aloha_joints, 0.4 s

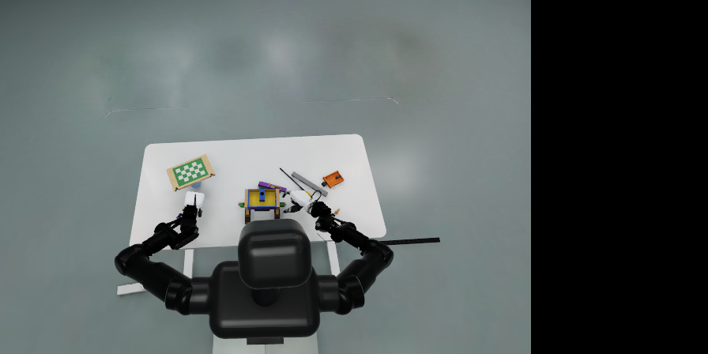R joints 40 -33 22 84 -84 -3 -15, 428 -96 49, -2 85 -53, 100 2 -1, 66, tips -45 110 188, -42 191 201, -49 123 148, -68 130 138, -88 137 128. L joints -40 44 -20 -93 101 -8 41, 423 293 41, 4 -20 -98, 100 1 4, 35, tips 36 107 189, 39 179 200, 43 125 148, 65 130 140, 85 134 133. Camera -90 -7 1309, 47 0 -88, -1 -100 0
[-0.692, 0.772, -0.344, -1.631, 1.769, -0.147, 0.708, 0.37, 0.036, 0.107, 0.189, 0.039, 0.179, 0.200, 0.043, 0.125, 0.148, 0.065, 0.130, 0.140, 0.085, 0.134, 0.133, 0.697, -0.582, 0.385, 1.474, -1.472, -0.051, -0.265, 0.71, -0.045, 0.110, 0.188, -0.042, 0.191, 0.201, -0.049, 0.123, 0.148, -0.068, 0.130, 0.138, -0.088, 0.137, 0.128]

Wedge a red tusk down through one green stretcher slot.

[-0.703, 0.752, -0.352, -1.595, 1.817, -0.245, 0.758, 0.34, 0.036, 0.107, 0.189, 0.039, 0.179, 0.200, 0.043, 0.125, 0.148, 0.065, 0.130, 0.140, 0.085, 0.134, 0.133, 0.697, -0.582, 0.385, 1.474, -1.472, -0.051, -0.265, 0.78, -0.045, 0.110, 0.188, -0.042, 0.190, 0.201, -0.049, 0.123, 0.148, -0.068, 0.130, 0.138, -0.088, 0.137, 0.128]
